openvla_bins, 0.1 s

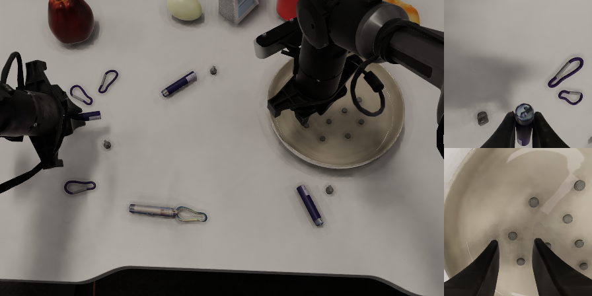R 130 -56 757, 4 44 90, 86 -47 19, 25. L -219 -44 748, 27 0 96, -19 -98 5, 11. Camera 715, -2 -41 -91

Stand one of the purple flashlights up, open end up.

128 128 128 128 128 128 62 128 128 129 120 133 117 0
